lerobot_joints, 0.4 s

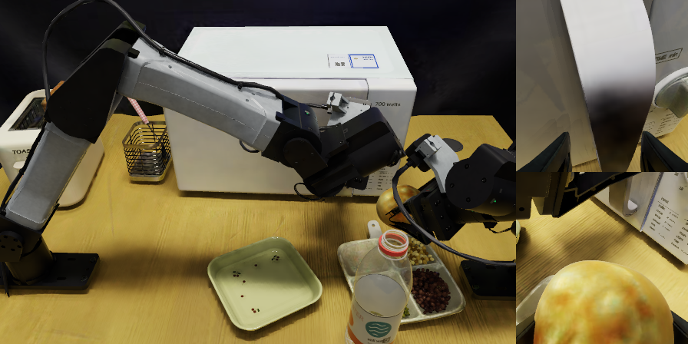R joints 111 43 25 -44 46 54, 56 -201 114, 56 55 -62, 70 -71 1, 66. L joints -88 128 101 -28 -59 -49, 158 -116 142, 86 -28 -42, -32 -95 -3, 47. Camera -429 -9 549, 80 6 -60, 5 -100 -3
{"right_j1.pos": 110.7, "right_j2.pos": 43.2, "right_j3.pos": 24.8, "right_j4.pos": -44.3, "right_j5.pos": 46.3, "right_j6.pos": 53.9, "right_grip.pos": 67, "left_j1.pos": -88.4, "left_j2.pos": 127.9, "left_j3.pos": 100.7, "left_j4.pos": -27.7, "left_j5.pos": -58.6, "left_j6.pos": -48.7, "left_grip.pos": 47}

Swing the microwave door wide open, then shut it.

{"right_j1.pos": 110.7, "right_j2.pos": 43.2, "right_j3.pos": 24.8, "right_j4.pos": -44.3, "right_j5.pos": 46.3, "right_j6.pos": 53.9, "right_grip.pos": 65, "left_j1.pos": -87.8, "left_j2.pos": 128.0, "left_j3.pos": 100.6, "left_j4.pos": -25.7, "left_j5.pos": -56.1, "left_j6.pos": -47.2, "left_grip.pos": 41}
